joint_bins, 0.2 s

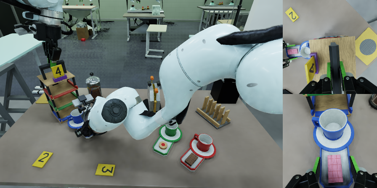R joints 38 34 18 -102 -92 168 93, 407 243 34, 50 50 -71, 72 -70 1, 64. L joints -33 8 28 -91 7 87 -138, 547 394 271, -18 17 -97, 69 73 0, 19. Camera -94 1 563, 83 1 -57, 1 -100 1

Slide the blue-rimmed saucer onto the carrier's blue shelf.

128 131 129 132 132 127 123 69 128 128 128 128 128 128 128 1
